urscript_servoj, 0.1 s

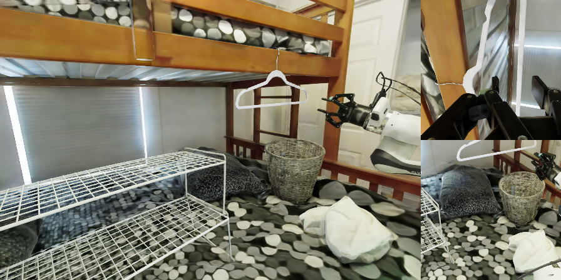R joints 70 -92 -86 -108 -142 199 -38, 573 -300 498, 94 21 27, 27 4 -96, 43. Camera 75 526 545, 84 -49 -21, -51 -86 -2
servoj([1.2188, -1.6107, -1.5043, -1.8841, -2.4817, 3.4744, -0.6696])
rq_move(131)

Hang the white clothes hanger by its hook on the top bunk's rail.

servoj([1.1604, -1.6075, -1.4917, -1.9517, -2.4724, 3.4686, -0.6640])
rq_move(134)
